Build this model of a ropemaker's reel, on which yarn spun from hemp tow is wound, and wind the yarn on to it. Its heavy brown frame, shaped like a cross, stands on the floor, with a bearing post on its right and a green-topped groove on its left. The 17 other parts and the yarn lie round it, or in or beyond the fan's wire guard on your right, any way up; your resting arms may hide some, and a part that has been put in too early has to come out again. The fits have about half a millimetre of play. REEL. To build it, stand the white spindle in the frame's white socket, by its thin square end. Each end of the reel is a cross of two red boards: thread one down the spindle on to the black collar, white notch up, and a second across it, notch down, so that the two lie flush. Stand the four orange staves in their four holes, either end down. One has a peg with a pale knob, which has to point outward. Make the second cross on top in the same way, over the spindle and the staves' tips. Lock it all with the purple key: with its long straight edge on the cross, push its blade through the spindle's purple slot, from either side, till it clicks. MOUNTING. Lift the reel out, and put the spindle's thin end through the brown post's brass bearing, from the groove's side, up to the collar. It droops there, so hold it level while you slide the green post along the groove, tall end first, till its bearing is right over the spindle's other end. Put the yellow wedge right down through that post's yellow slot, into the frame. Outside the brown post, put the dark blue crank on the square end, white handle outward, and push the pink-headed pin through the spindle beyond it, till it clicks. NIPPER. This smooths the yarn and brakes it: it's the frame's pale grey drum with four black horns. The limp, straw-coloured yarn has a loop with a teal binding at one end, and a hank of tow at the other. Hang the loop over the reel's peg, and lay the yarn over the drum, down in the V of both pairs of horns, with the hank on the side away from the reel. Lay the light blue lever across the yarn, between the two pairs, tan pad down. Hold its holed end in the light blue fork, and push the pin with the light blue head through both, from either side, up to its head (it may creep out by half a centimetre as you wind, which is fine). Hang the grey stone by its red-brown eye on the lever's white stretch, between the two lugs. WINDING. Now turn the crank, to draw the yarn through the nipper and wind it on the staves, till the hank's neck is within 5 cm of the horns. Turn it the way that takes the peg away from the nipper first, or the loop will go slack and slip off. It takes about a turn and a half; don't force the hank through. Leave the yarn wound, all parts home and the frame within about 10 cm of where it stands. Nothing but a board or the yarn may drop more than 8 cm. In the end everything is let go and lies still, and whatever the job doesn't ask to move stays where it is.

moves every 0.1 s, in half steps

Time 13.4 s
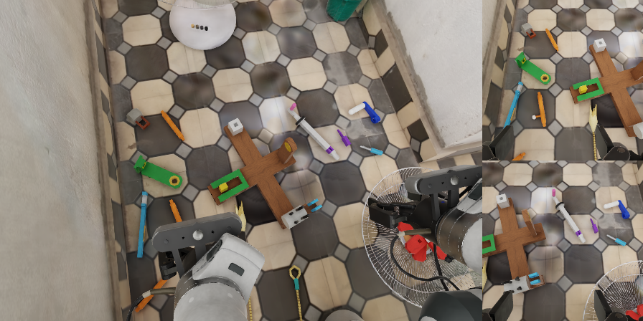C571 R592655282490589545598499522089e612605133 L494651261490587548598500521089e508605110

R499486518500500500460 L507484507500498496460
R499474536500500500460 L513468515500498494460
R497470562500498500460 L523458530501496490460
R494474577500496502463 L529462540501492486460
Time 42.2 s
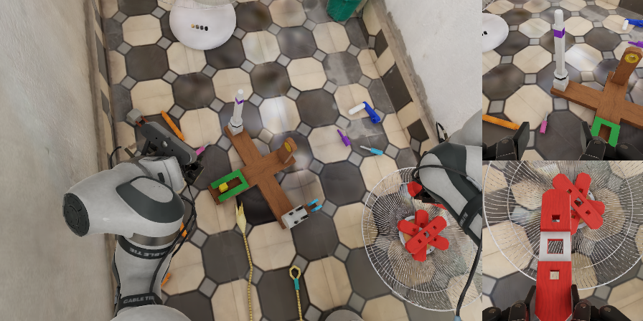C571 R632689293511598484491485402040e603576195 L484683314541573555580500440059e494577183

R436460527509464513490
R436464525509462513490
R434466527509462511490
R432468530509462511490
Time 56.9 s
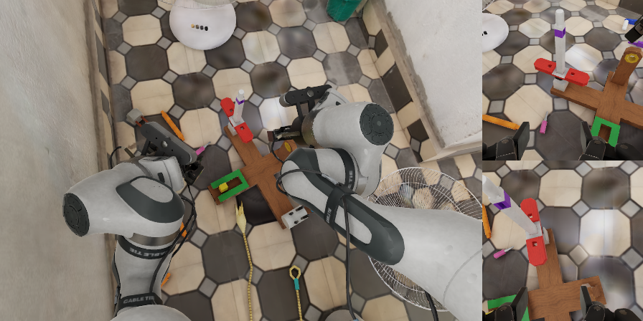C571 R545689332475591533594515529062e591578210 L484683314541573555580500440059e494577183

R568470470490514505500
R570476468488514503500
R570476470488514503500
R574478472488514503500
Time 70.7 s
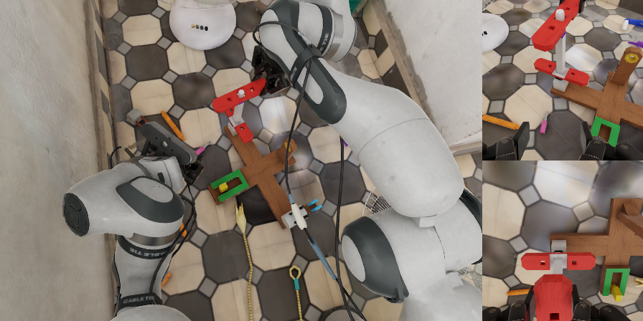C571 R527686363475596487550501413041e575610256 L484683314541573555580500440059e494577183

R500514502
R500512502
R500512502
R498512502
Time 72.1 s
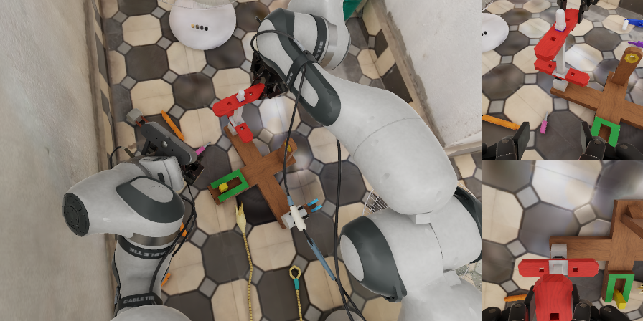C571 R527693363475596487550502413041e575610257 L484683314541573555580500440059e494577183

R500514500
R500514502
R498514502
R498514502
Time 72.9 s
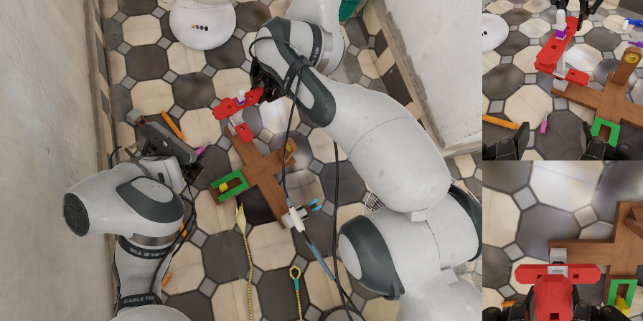C571 R527698363475596487550502413041e575611257 L484683314541573555580500440059e494577183

R498514502
R498514502
R498514500
R500514500
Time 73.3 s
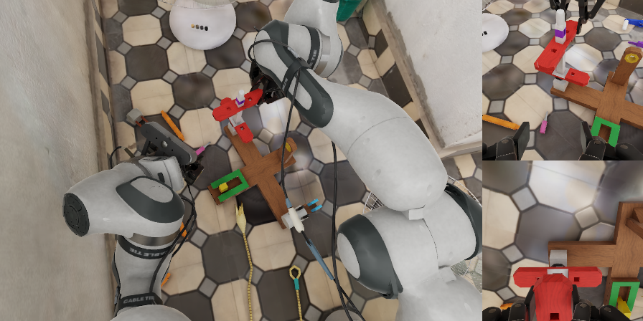C571 R527700363475596487550501413041e574612258 L484683314541573555580500440059e494577183

R500514502
R498514502
R498514502
R498514500
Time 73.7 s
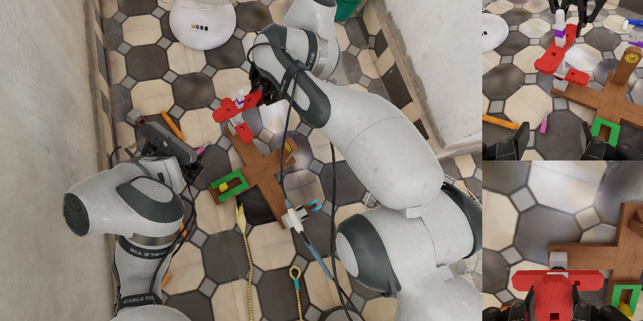C571 R527703363475596487550501413041e574613258 L484683314541573555580500440059e494577183

R500514500500500498490
R500514502
R500514502
R502514504
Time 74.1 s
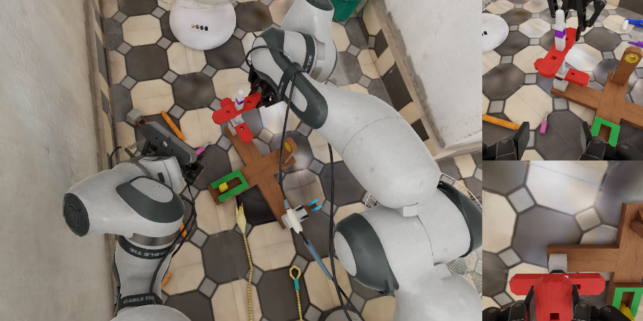C571 R527706363475596487550501413041e574614259 L484683314541573555580500440059e494577183

R502514502
R500516502
R500514500
R500514500
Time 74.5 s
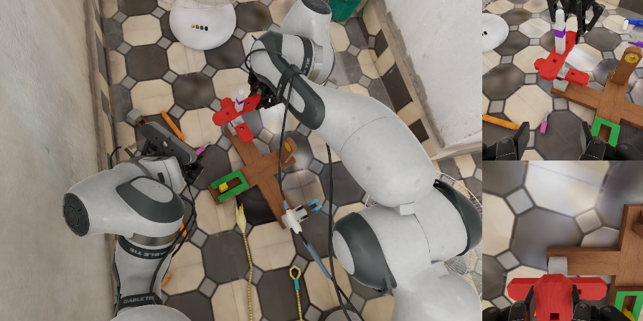C571 R527708363476596487550501413041e574614259 L484683314541573555580500440059e494577183

R500514500
R500514502
R500514502
R500514502
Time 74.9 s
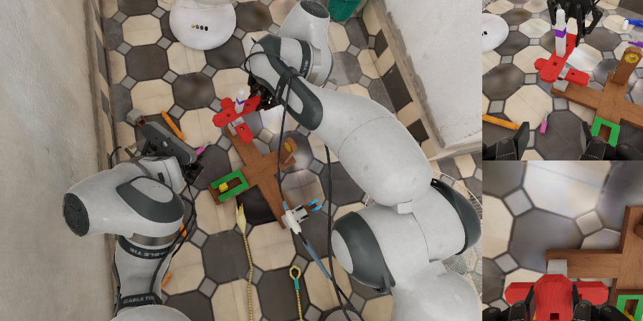C571 R527711363476596487550501413041e573615259 L484683314541573555580500440059e494577183

R500514502
R498516502
R498516500
R500512500
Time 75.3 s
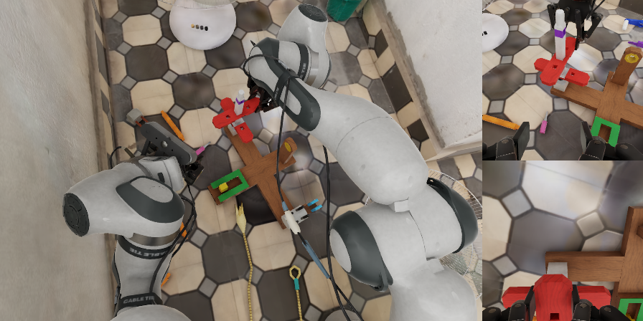C571 R527714363476596487550501413041e573616260 L484683314541573555580500440059e494577183

R500512500
R500514502
R500516502
R500516502
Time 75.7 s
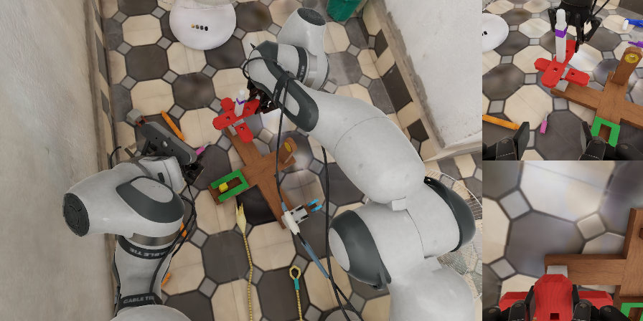C571 R527716363476596487550501413041e573617260 L484683314541573555580500440059e494577183

R498514500
R498512500
R500514502
R500514502
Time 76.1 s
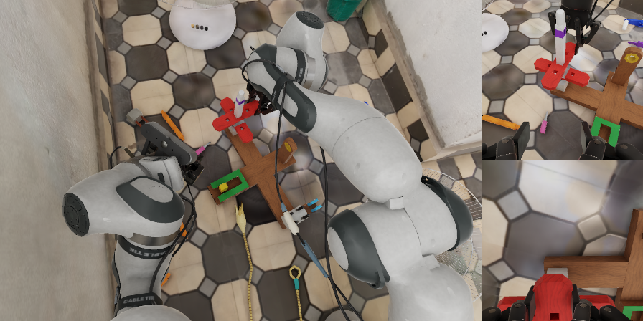C571 R527719363476596487550501413041e573618261 L484683314541573555580500440059e494577183

R500510502
R500510500
R500510500
R500514500
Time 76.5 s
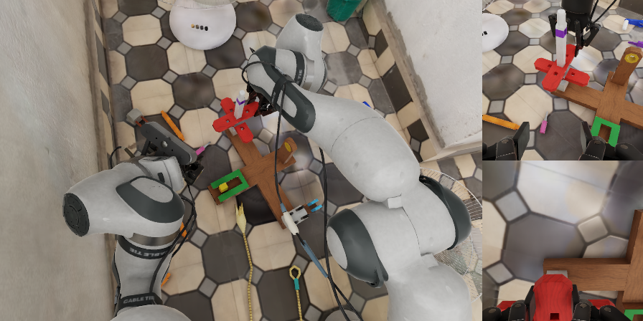C571 R527720363476596487550501413041e573618261 L484683314541573555580500440059e494577183

R498514502
R500508502
R500504502
hold
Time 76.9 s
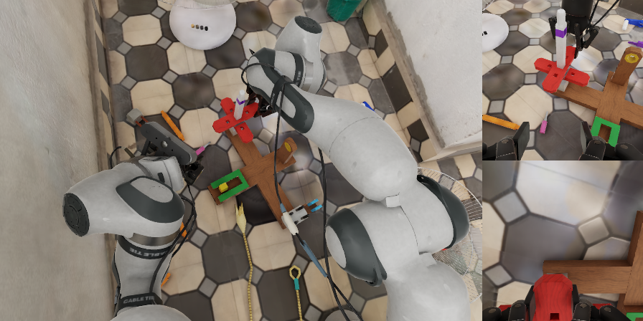C571 R527722363476596487549501413041e572619261 L484683314541573555580500440059e494577183

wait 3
R500504500500502500490
hold
hold
R500504500
R500510500
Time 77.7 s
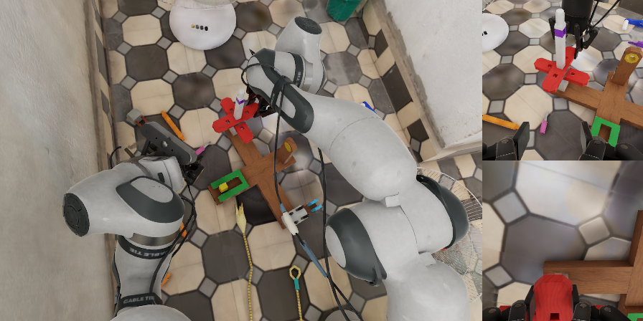C571 R527723363476596487549501413041e572619262 L484683314541573555580500440059e494577183

R500516500
R500516500
R500512500
R500510500
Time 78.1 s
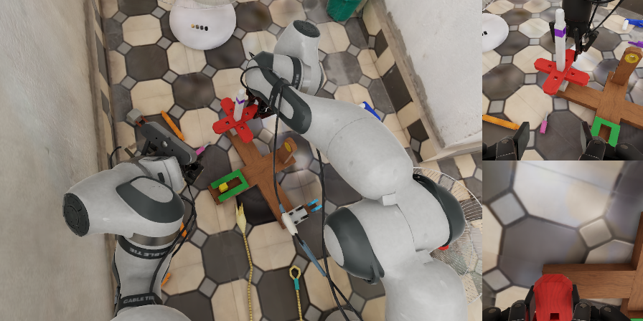C571 R527725363476596487549501413041e572620262 L484683314541573555580500440059e494577183

R500510500
R500512500
R500506500
hold
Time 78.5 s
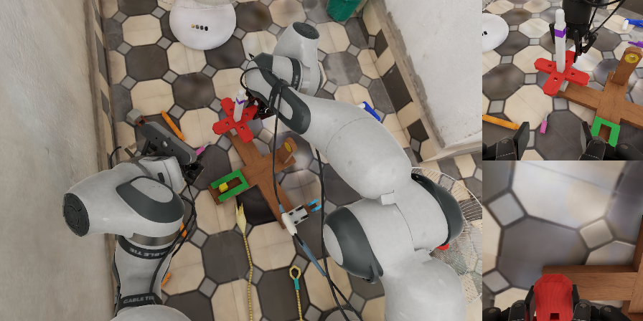C571 R527726363476596487549501413041e572621262 L484683314541573555580500440059e494577183

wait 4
R500500500
hold
hold
hold
R500500500500500500514
R500500500500500500510
R500498500500500500510
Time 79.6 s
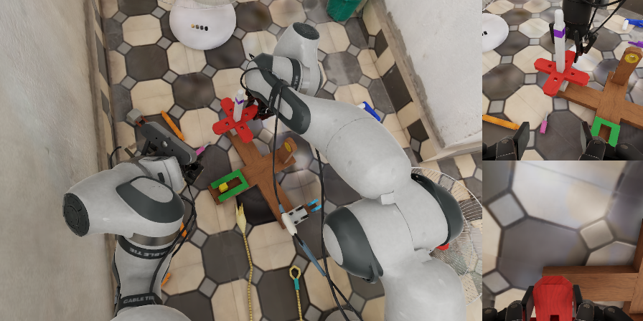C571 R527727364476596488549501413048e572621262 L484683314541573555580500440059e494577183

R500496500500500500505
R500494500
R500496498
R506476500 L493516513494490500478
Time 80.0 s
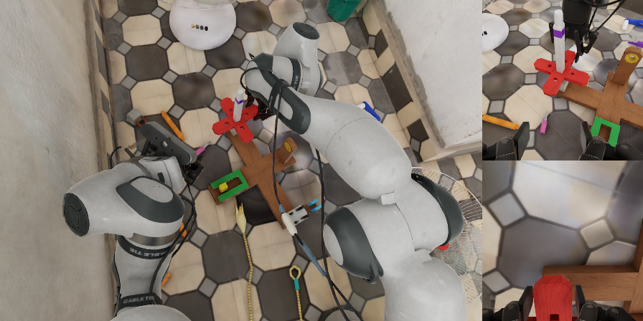C571 R527726364476596488549501413051e572620262 L484684314540573555581499442058e493577184

R512456505 L488530525488480501478
R522438502502492502500 L483548539484470501481
R526438498506484504500 L481552544482466501490
R527458488513474507500 L477554544482464501500
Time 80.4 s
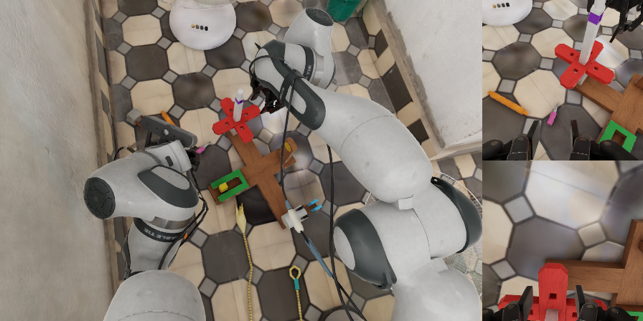C571 R531714364474596489556506418051e575614259 L480694321528580554592494461037e490579193

R528474478519466511500 L480552546482464501500
R530484474521462512509 L480550546486464503500
R528482474521462512509 L479552544486462505500
R526478476521464510507 L477552544488462503500
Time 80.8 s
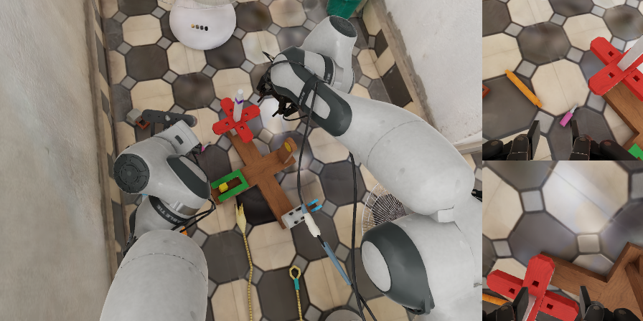C571 R537709360469595495576522439060e581603253 L476705330512585550599492489037e488585206

R526480476523464510500 L475552544490462503500
R526482474523464508500 L473552544492460505500
R526478476523464508500 L479552544493460507500
R526478476523462508500 L482550546495460506500
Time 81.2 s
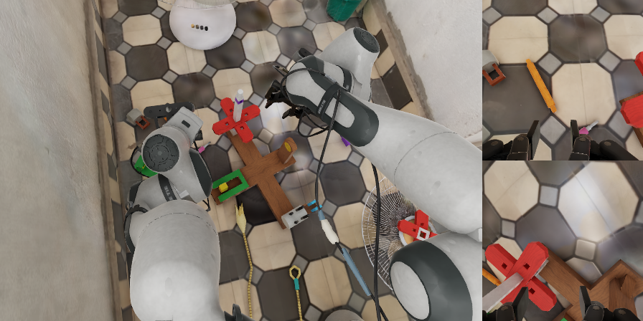C571 R543705355464593502588534467060e586595245 L472716339496588547598494519037e493592219

R526480476523464508500 L474550546496460506500
R528480478525464506500 L471552544498460506500
R526478478527464506500 L475552544501460508500
R526478476527466506500 L477548544501462508500
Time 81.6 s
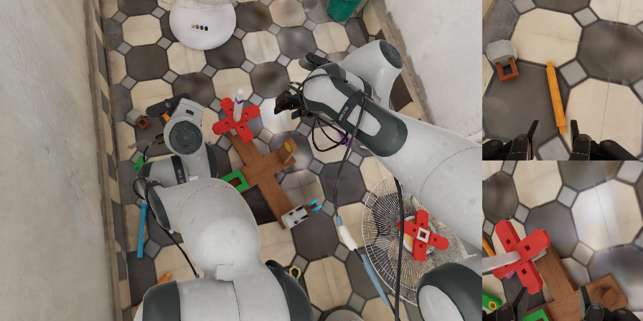C571 R548700350459591508591541499060e590589238 L467727348480588543588498547037e506604231

R528480476527466506500 L477546542503464508500
R526480476526466504500 L482534532502472506500
R524478476526466504500 L486524523502480504500
R526478476526466502500 L495506510500490502500
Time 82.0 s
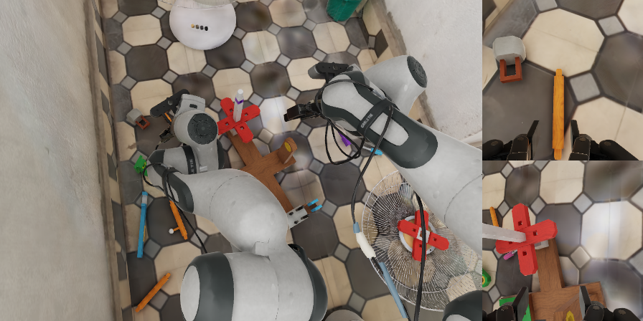C571 R554696346454588514586540531060e593585230 L464734354469587540579500562037e516616237

R528480476528466502500 L494498504
R526480478528466502500 L498498498
R526478478528468502500
R526478478530468502500
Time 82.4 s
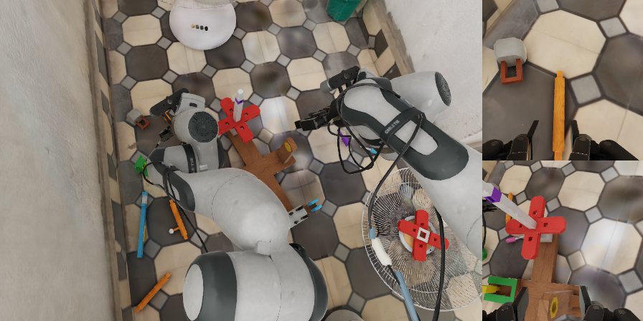C571 R560691341449584519574531560060e595581222 L464734354469587539578500562037e516616238

R526478476530468500500
R526480476530468500500
R528478478532468497500
R526478478530470500500
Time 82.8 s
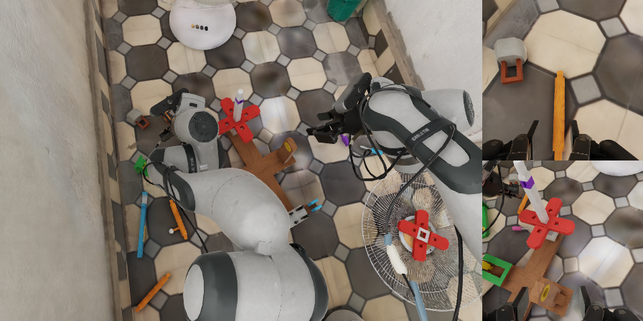C571 R565687337445580525557513581060e596579215 L464734354469587539578500562037e517616238

R526480476528472498500
R517484483520480498500
R513490489514488499500
R504496496508494499500
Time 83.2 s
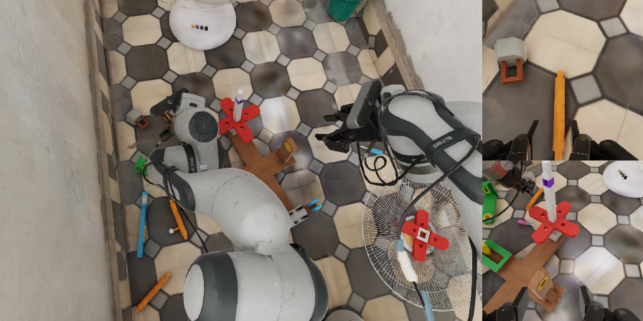C571 R569684334443577528546501589060e596578210 L464734354469587539578500562037e517616238

hold
hold
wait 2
L493518511
L488536521
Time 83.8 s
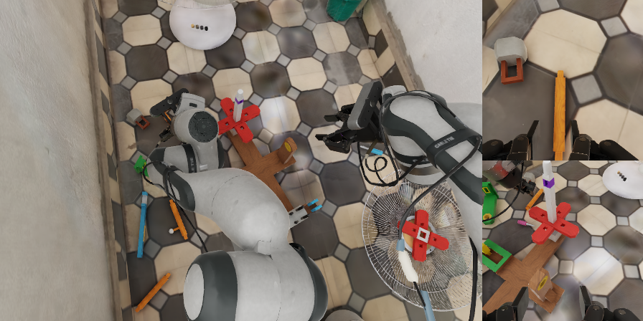C571 R569684334443577529545500589060e596578209 L463735354468587539578501562037e516618239

L480554532502502500500
L479558536
L484544527
L490532523
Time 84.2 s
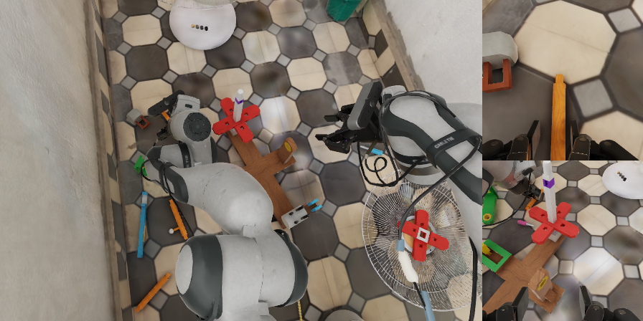C571 R569684334443577529545500589060e596578209 L459746359468586539579501562037e512627244

L499514512
L498506506
L498502502502500498462
L500502504502500498462
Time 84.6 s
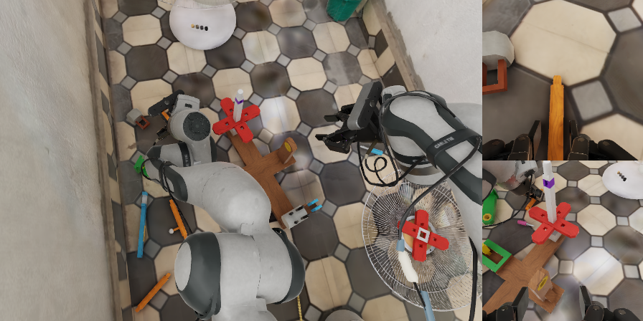C571 R569684334443577529545500589060e596578209 L459747360469586540579500562030e512628245

L500502502500500498464
L500500502500500500474
L500500502500500500483
L498502500500500500484
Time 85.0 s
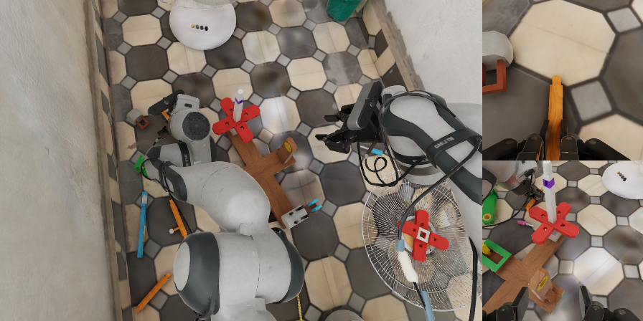C571 R569684334443577529545500589060e596578209 L459747360469586540579500562015e511628245

L498502500500500500484
L500478502
L500458502
L506434498503492486490
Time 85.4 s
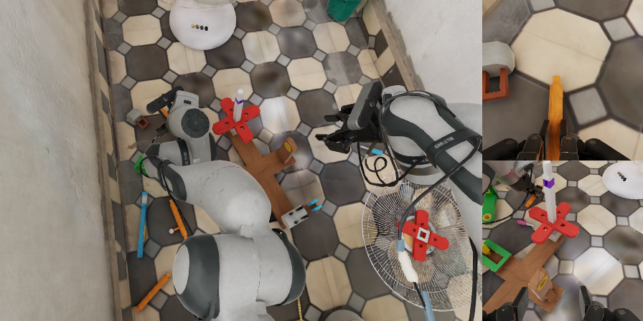C571 R569684334443577529545500589060e596578209 L460741361470587540578498563015e510625244

L509432493506484473490
L510434495507482465490
L512444497507482461490
L520446498507480459490
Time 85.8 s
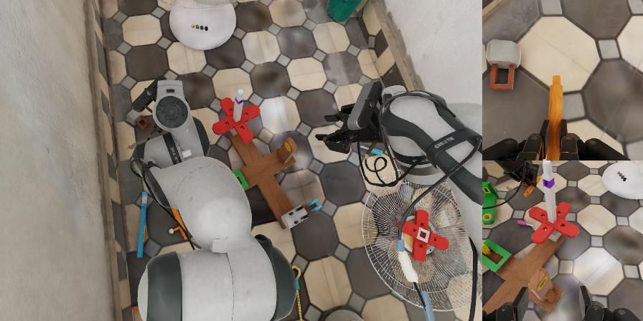C571 R569684334443577529545500589060e596578209 L462728361487590542564475573015e502613239

L522444498505480459490
L526446498503480460490
L530446500503478460490
L530448502501478460490
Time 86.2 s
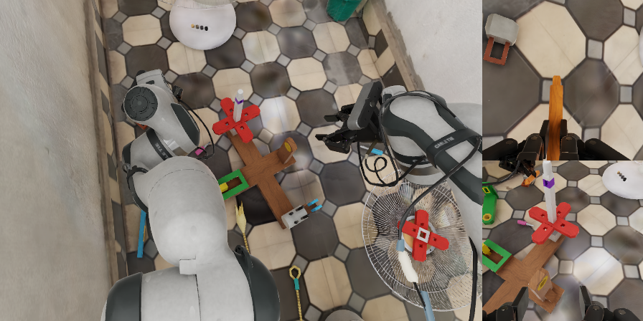C571 R569684334443577529545500589060e596578209 L467716361506590544541457581015e494605233

L534448501499480460490
L538448503497480460490
L538452501497480460490
L546458500495480460490
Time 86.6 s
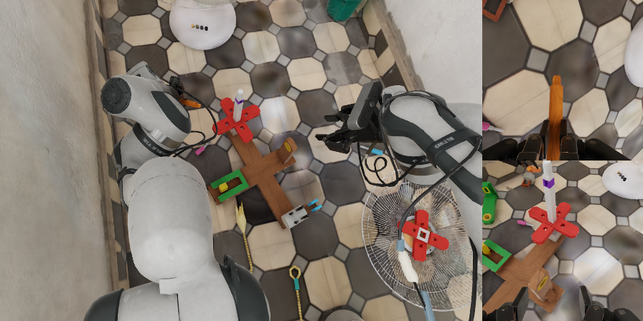C571 R569684334443577529545500589060e596578209 L475705362526586545513451586015e490601230

L546460500495480458490
L550464502493482458490
L552468504491482461490
L556476503489482461490
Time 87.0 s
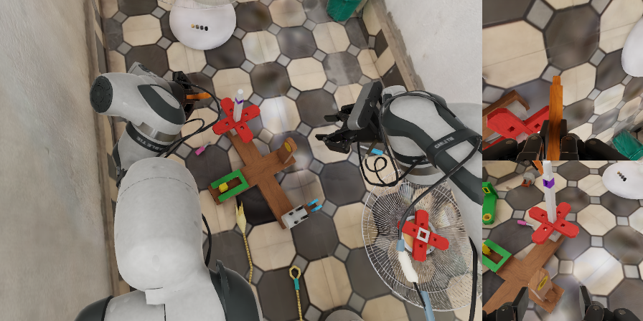C571 R569684334443577529545500589060e596578209 L485698362544578545486457589015e488600229

L560480503489482461490
L560490501489484459490
L558496503487484459490
L559506505485486459490
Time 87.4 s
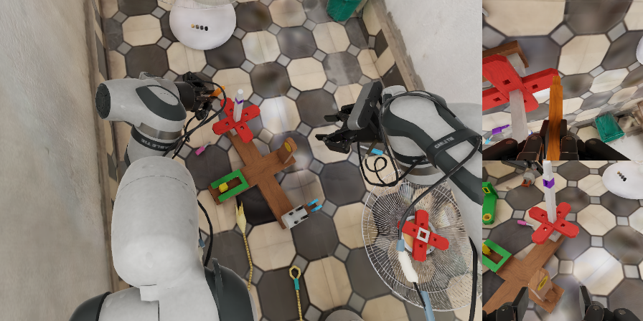C571 R569684334443577529545500589060e596578209 L498697363560566545463473589015e486602230

L559512505485486461490
L550524504485488463490
L542530503485488463490
L528524502488492473490
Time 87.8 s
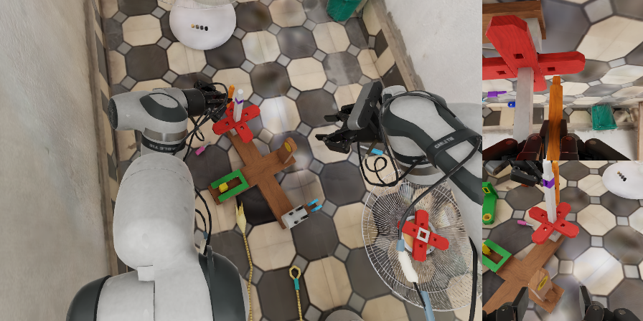C571 R569684334443577529545500589060e596578209 L508702364572553544451495587015e484606234

L516516503493496483490
L510502501495498492490
hold
hold
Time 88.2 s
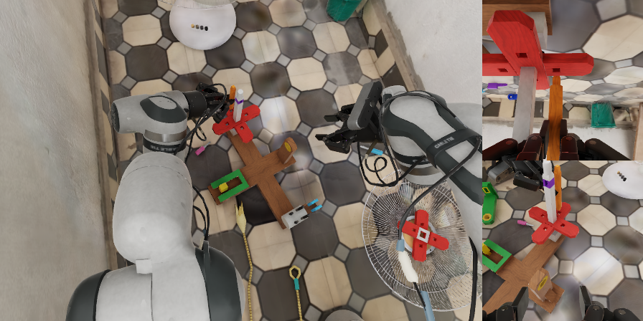C571 R569684334443577529545500589060e596578209 L510703364574550544449499586015e483608235

hold
L500506498
L502512498
L502512500
L502506500
hold
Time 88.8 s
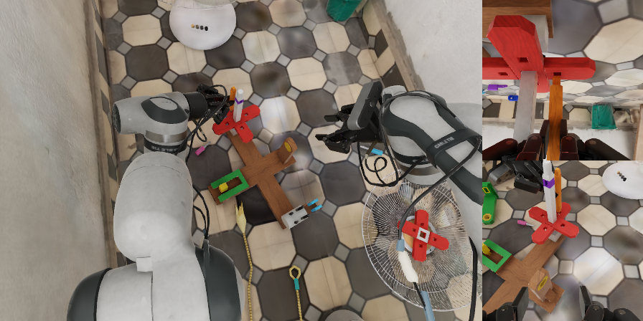C571 R569684334443577529545500589060e596578209 L510705364574551544449500586015e483609236

L500506500
L500512500
L500516500
L500514502
L500512502
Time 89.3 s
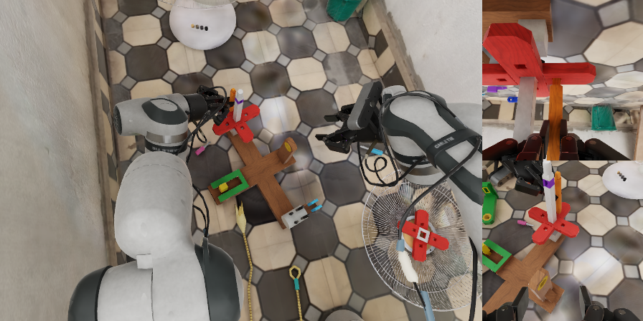C571 R569684334443577529545500589060e596578209 L510707364574550544449500586015e483610236

L500514500
L500512500
L500510500
L500506500
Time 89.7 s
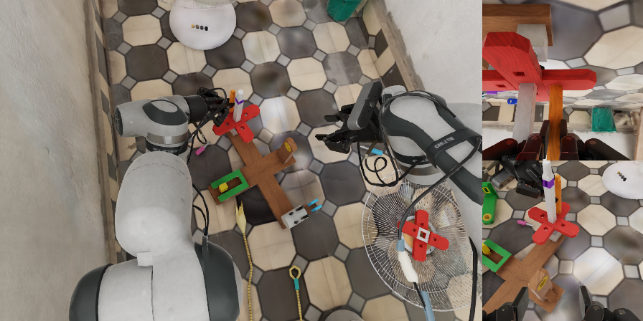C571 R569684334443577529545500589060e596578209 L510709364574550544449500586015e483611237

L500506500
hold
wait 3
L500502500500502498514
L500502500500502498510
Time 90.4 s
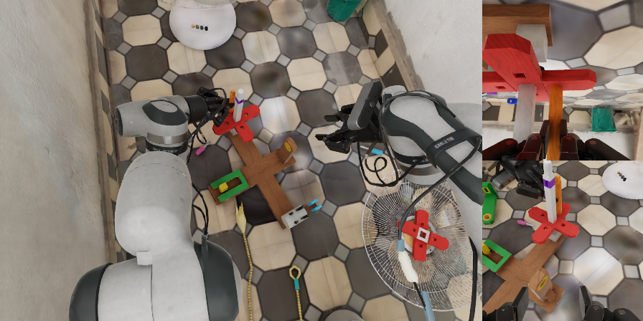C571 R569684334443577529545500589060e596578209 L510710364575550544450500586019e483611237

L500502498500500500510
L500498500
L485484491
L468476480
